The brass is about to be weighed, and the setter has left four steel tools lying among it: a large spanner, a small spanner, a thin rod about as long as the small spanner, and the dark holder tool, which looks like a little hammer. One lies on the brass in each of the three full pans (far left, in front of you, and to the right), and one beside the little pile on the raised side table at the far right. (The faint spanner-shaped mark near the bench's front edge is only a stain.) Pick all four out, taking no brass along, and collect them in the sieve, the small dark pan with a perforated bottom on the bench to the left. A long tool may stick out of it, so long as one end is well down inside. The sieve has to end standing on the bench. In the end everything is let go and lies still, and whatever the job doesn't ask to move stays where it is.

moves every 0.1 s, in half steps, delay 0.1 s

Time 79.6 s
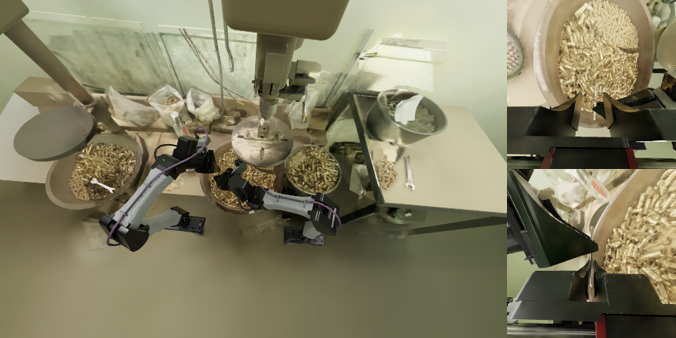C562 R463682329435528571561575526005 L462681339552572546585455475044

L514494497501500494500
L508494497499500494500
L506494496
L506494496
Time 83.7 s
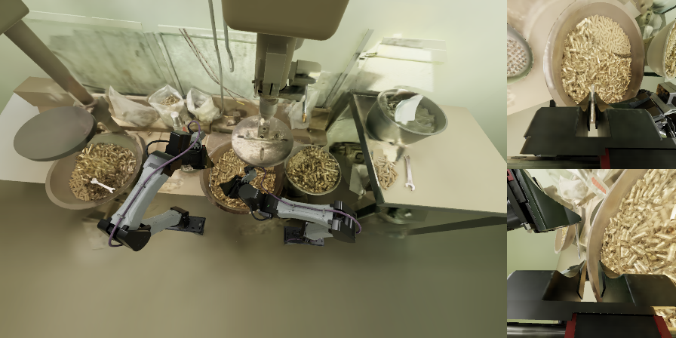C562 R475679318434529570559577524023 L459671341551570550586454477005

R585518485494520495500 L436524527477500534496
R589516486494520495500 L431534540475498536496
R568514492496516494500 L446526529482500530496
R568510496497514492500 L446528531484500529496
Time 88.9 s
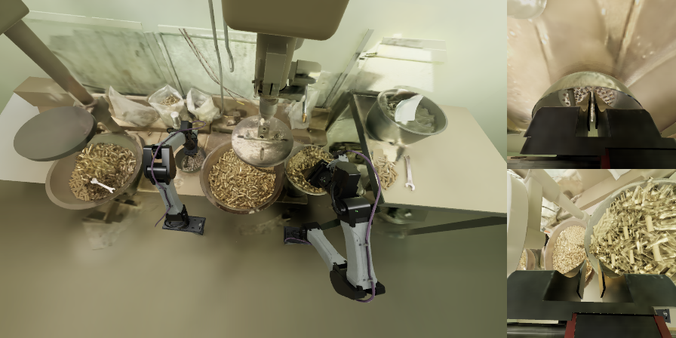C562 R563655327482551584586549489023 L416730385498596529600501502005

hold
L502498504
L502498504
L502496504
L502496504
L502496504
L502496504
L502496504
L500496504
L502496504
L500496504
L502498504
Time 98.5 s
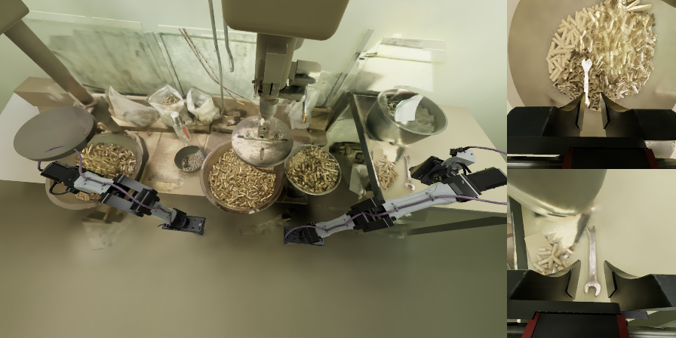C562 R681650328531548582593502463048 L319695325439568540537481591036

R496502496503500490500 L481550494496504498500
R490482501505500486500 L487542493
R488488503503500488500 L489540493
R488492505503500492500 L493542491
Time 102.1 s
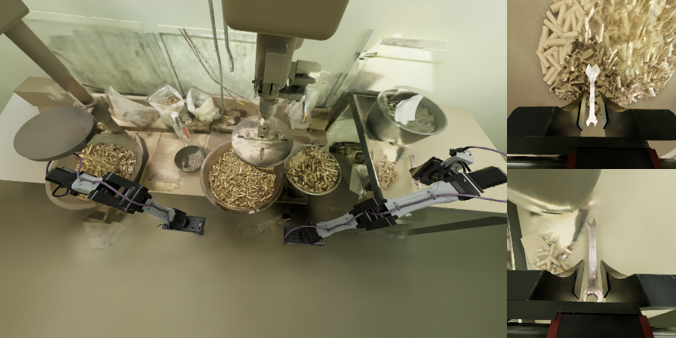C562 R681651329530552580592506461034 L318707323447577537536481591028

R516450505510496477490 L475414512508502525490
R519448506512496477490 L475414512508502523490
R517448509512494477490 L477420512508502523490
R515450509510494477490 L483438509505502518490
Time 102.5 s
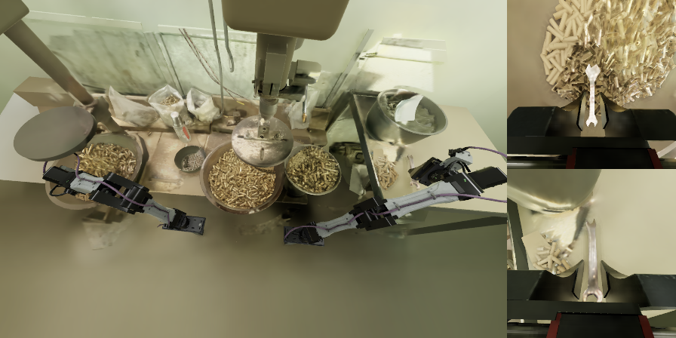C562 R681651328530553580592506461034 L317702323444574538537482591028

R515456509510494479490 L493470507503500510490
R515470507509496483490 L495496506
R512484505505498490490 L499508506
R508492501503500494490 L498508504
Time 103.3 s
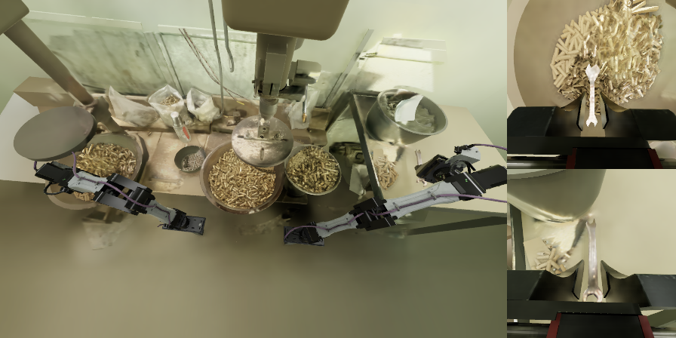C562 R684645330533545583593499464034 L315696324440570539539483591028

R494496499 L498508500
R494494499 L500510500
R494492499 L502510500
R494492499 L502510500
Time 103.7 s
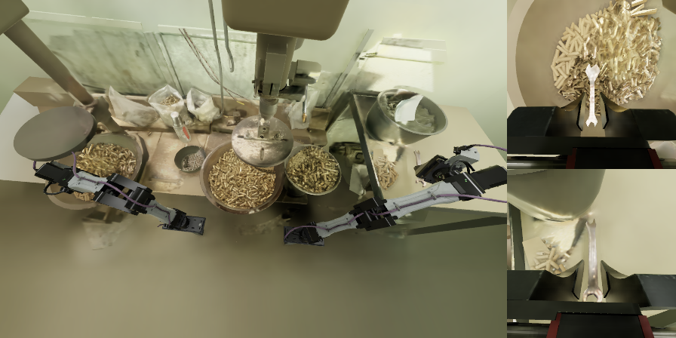C562 R684646330532546583593499464034 L314695324439569539539483591028

R494492499 L502512500
R494492499 L502512500
R496494498 L502510500
L504510502
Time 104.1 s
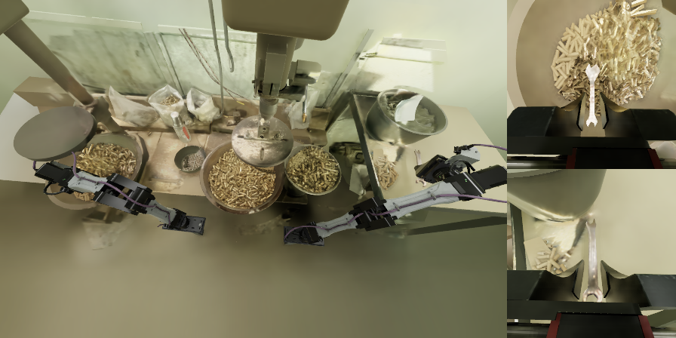C562 R683645330533545583593499464034 L314695324439569539539483591028

L504508500
R500504500 L502506500
R500504500
R500504500
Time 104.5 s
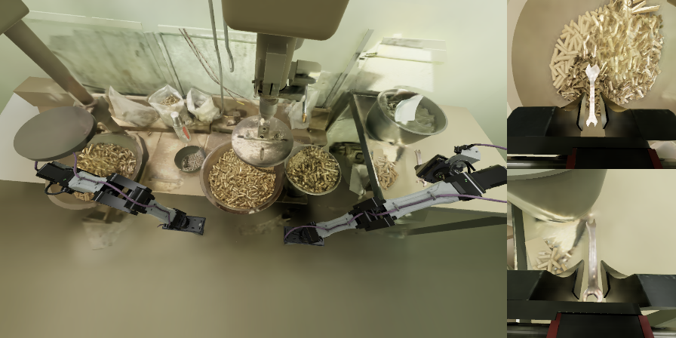C562 R683645330533545583593498464034 L315696324440570539539483591028

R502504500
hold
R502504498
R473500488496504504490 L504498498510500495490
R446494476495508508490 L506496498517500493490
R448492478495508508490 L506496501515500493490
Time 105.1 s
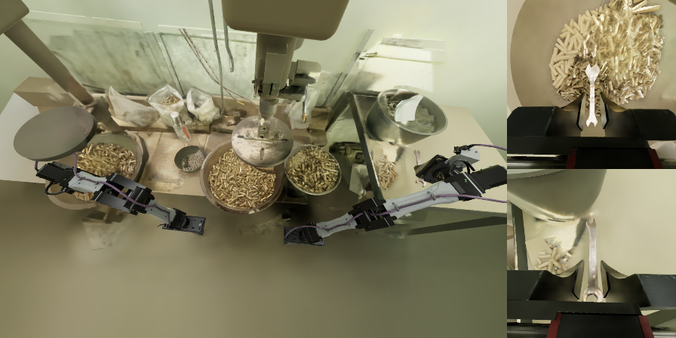C562 R682645329533546582593500463034 L315697324440570540538481591028

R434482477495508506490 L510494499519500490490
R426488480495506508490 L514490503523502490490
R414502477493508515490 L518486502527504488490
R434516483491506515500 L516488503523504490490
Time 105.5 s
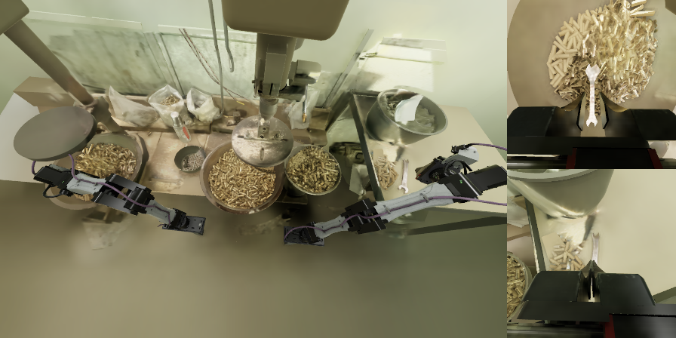C562 R671639325536546581592499460000 L315696324442569544536474590028

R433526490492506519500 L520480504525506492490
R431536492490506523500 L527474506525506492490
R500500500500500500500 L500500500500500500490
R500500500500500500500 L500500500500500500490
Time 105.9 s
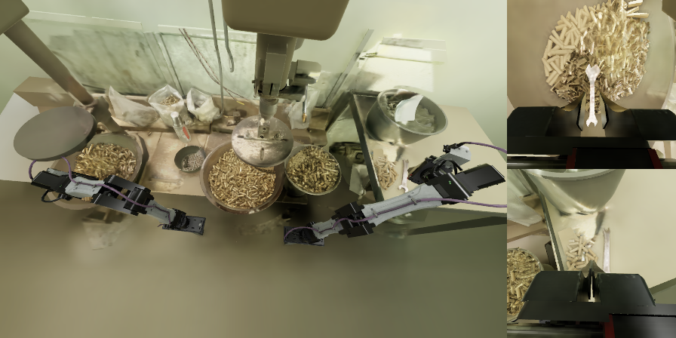C562 R660637324537546581591499459000 L316697323445567549534465587028

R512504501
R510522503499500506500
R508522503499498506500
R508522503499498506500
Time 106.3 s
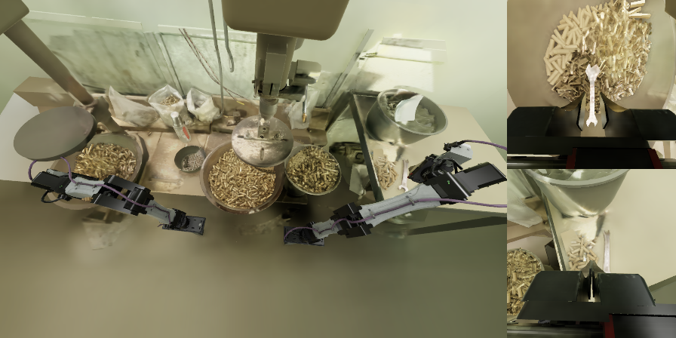C562 R660634324538545581591497459000 L316697323444568548533465588028

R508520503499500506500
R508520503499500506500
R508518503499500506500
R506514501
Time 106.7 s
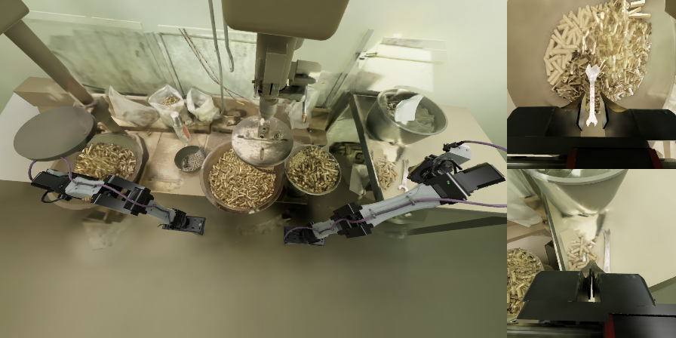C562 R660635324538545581591498459000 L316697323444568548533465588028

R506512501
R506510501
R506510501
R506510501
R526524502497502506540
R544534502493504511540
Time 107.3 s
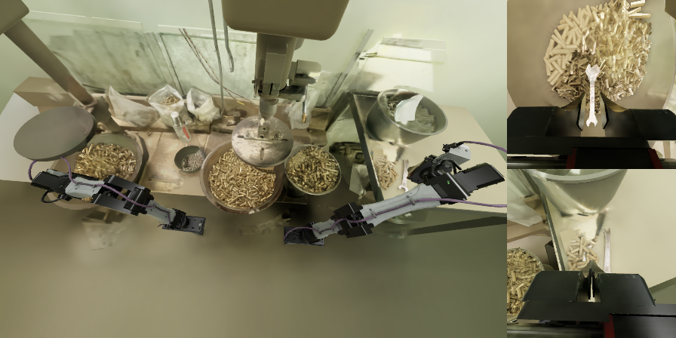C562 R661636324537546581591499459005 L316697323444568548533465588028

R542530500495504508537
R540524497495504506510
R529514491494506504505
R530508493494506502500
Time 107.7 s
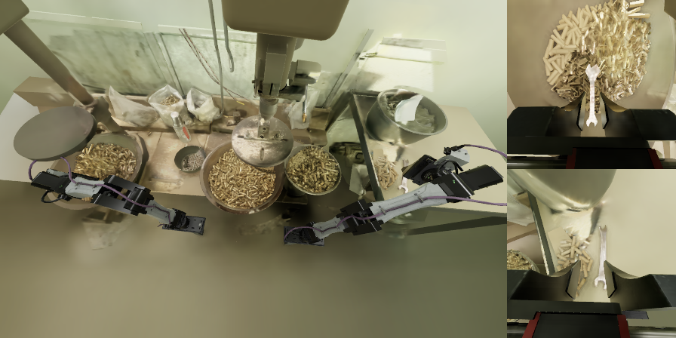C562 R668643325535550579590504458048 L316697323445568549534465587028

R528512494492506503500
R515510491492506505500
R511510489492506505500
R509506487492506503500
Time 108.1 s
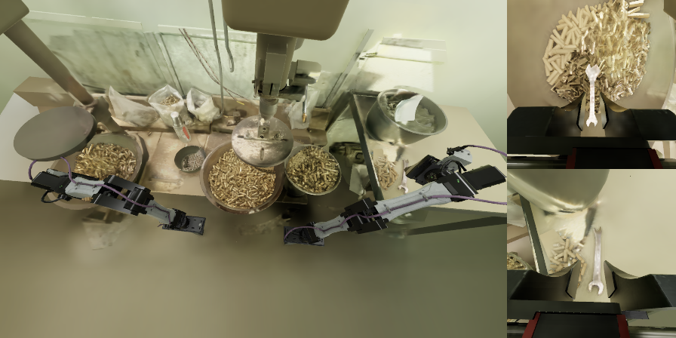C562 R672645326535551579590505457048 L316697323445568549534465587028

R511508487492506503500
R513512487492506503500
R513514487492506505500
R515514487492506505500
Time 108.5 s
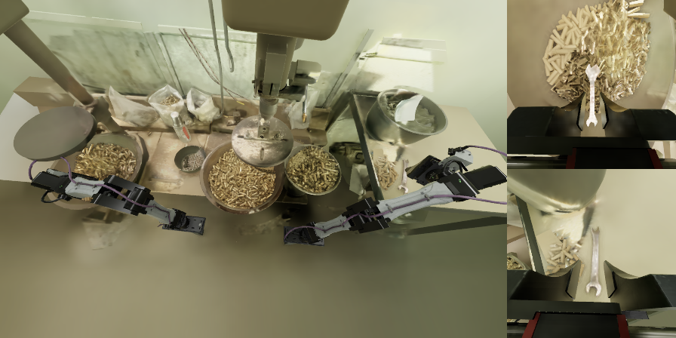C562 R674646326535552578590506456048 L316697323445568549534465587028

R511508487492506503500
R505506488492506503500
R499502488492506501500
R497500488494504501500
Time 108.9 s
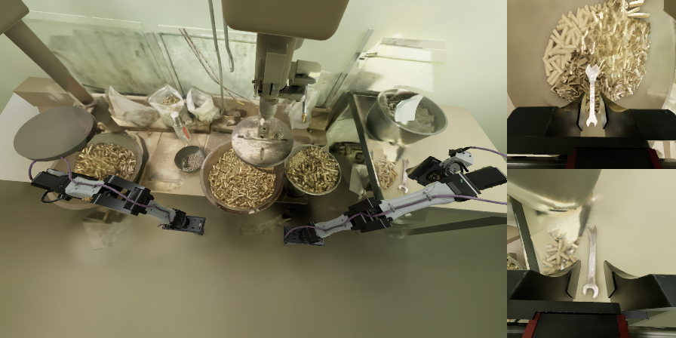C562 R676648326535553577589507456048 L316697323445568549534465587028

R497500488494504501500
R497500488494504501500
R497500490494504501500
R499500492
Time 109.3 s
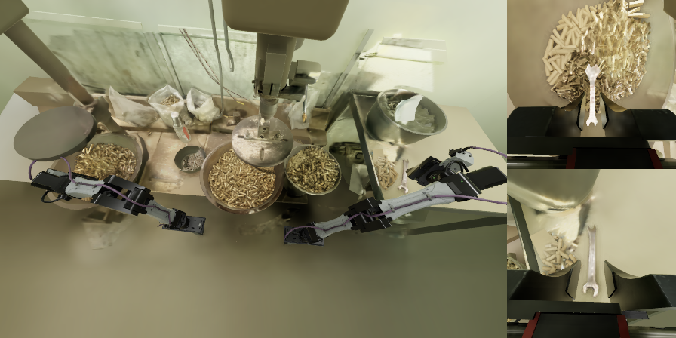C562 R676648325535554576589506454048 L316697323445568549534465587028

R500502496
hold
R502504500
hold
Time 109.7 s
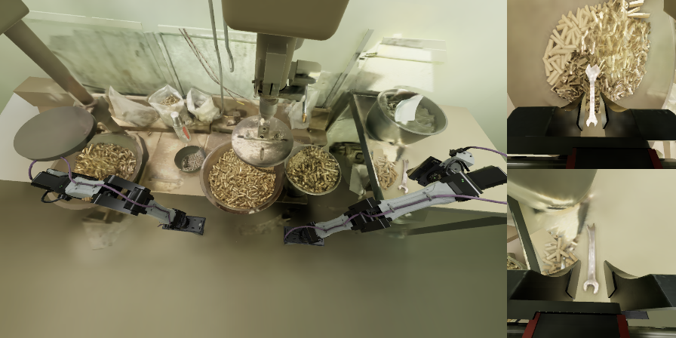C562 R676648324536555575588506453048 L316697323445568549534465587028

hold
hold
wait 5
R496510504504498496500
R495522508505498492500
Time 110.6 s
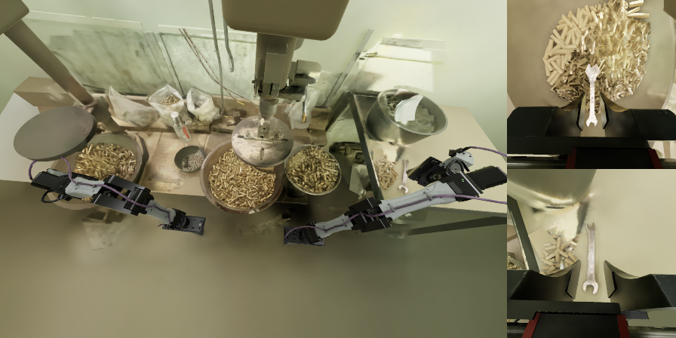C562 R676648324536556575588506453048 L316697323445568549534465587028

R495530512505496492500
R495504514509496483500
R499484516510498479500
R497490514509498483500
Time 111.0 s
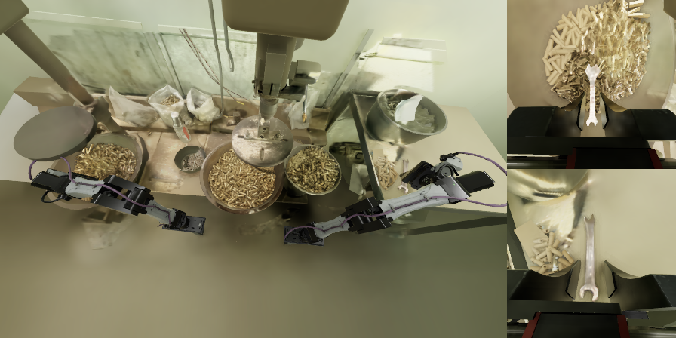C562 R676656324535556575588507453048 L316697323445568549534465587028

R497490514507498487500
R495496516505498492500
R497502516505498494500
R495506516504498496500
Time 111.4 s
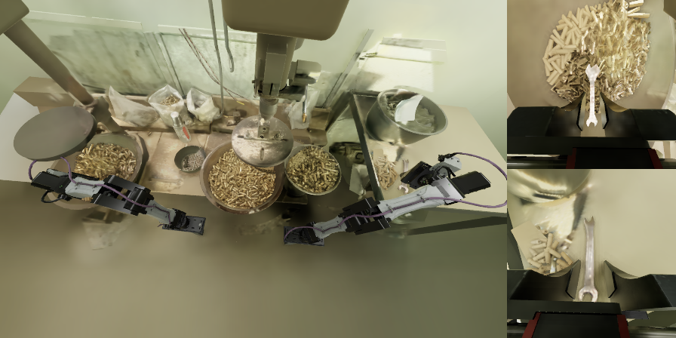C562 R677656325537553576589504454048 L316697323445568549534465587028

R493510515
R493508513
R491508511
R491508509
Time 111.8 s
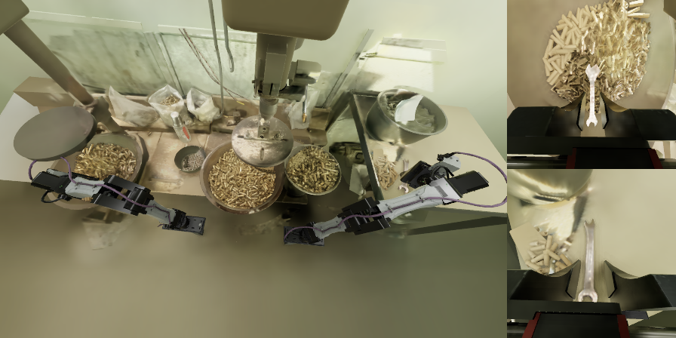C562 R677656326538552577589502454048 L316697323445568549534465587028

R489508509
R491508509
R489508507
R488508503
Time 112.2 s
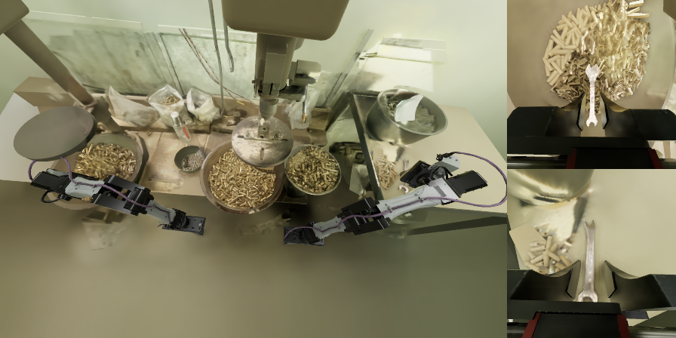C562 R678657327539551577589501455048 L316697323445567549534465587028

R490508501
R490508501501500506500
R490508501501500506500
R490508501501500506500
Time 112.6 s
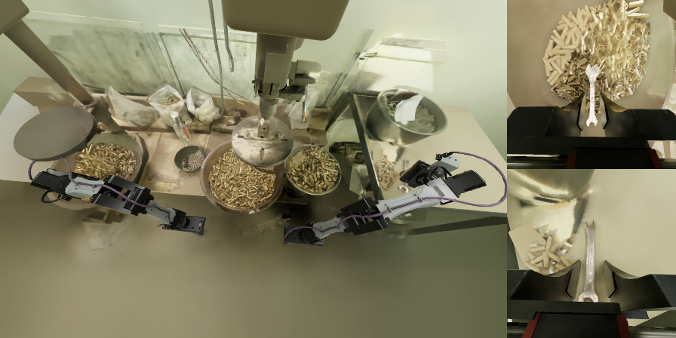C562 R677657327539550577589500454048 L316697323445567549534465587028

R490508501499500506500
R492508501499500506500
R492508499499500506500
R494508499
R494506501
R496506500500500504460
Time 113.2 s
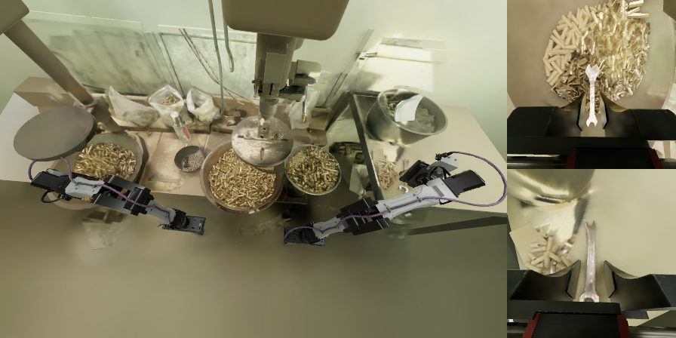C562 R677657327539550577589500454048 L316697323445567549534465587028

R496504500500500504460
R496506498498500504468
R498504498498500502468
R498504498498500502468
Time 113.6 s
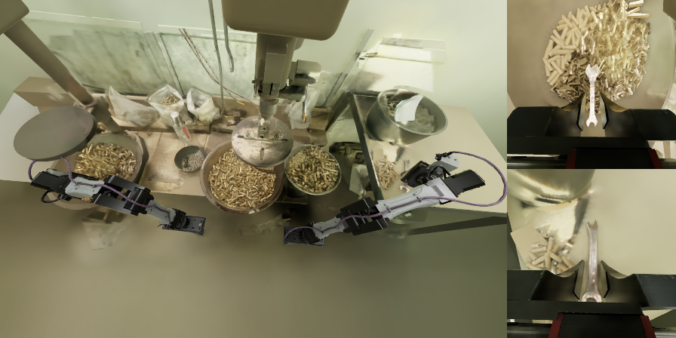C562 R677657327539550577589501454033 L316697323445567549534465587028

R500476500
R504448500
R508428501
R518412500503500492490
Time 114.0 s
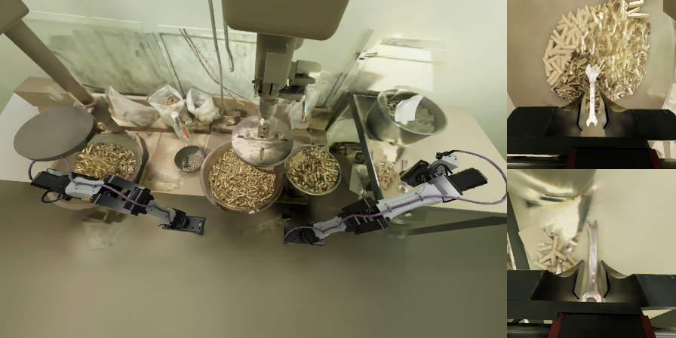C562 R675655327535555576589507454033 L316697323445567549534465587028

R520422498505500484490
R520436498506500479490
R522454498506498479490
R528458502506498477490
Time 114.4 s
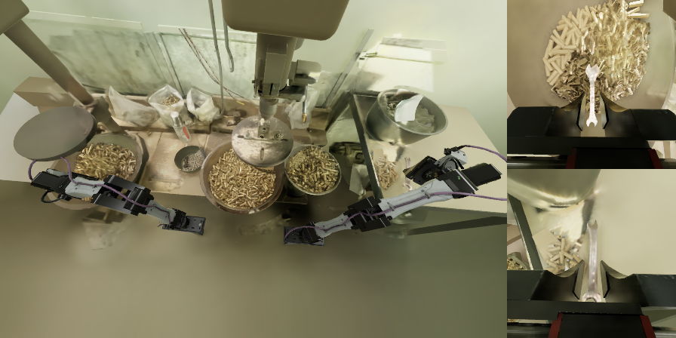C562 R673651327532558575588511454033 L316697323445567549534465587028

R534452503508498473490
R538448503509498469490
R534450503510498471490
R533458505508498473490
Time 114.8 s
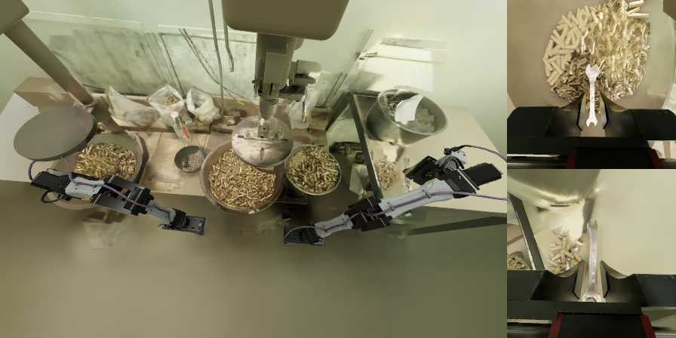C562 R673650327532558575588511454033 L316697323445567549534465587028

R529464506508498475490
R527472506506498481490
R518480502505500486490
R510486503503498492490
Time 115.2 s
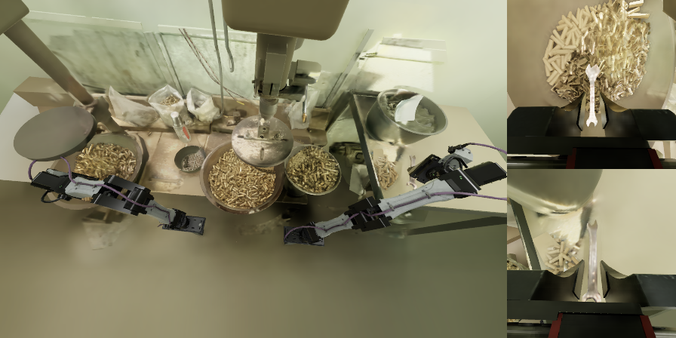C562 R676646327536554576589505454033 L316697323445567549534465587028

R504492504
R500496502
hold
hold
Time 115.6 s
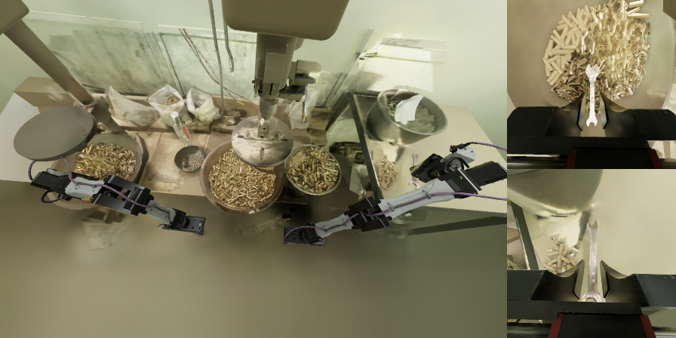C562 R677645328537552577589503455033 L316697323445567549534465587028

hold
hold
hold
R500504500
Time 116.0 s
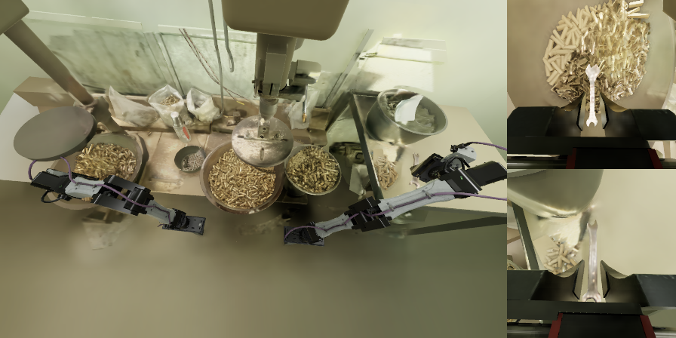C562 R677644328537551577589503455033 L316697323445567549534465587028

R500506500
R500506500
R470502501499500506490 L510484497506494498490
R440500503499500508490 L522466494512488495490
R440500503499500508490 L522466496512488495490
R418488501499500508490 L536460495515486493490
R402470502500500504490 L547464490515486489490
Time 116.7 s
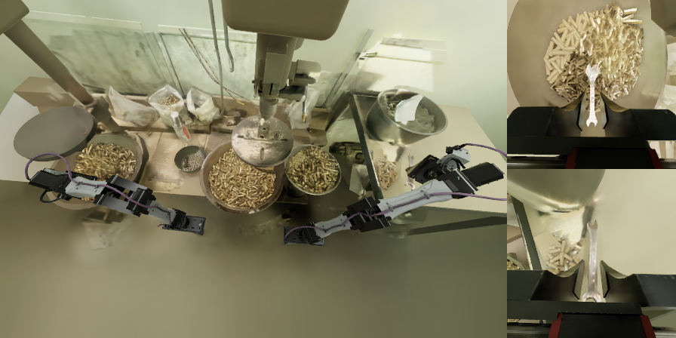C562 R674647328535554577589506456033 L317692323442565549532463587028

R384472500499502506490 L559468487517484485490
R403478496499504506490 L553486487513486483490
R407486494499504508490 L561498489510488481490
R407498492497506512490 L569508490508490479490
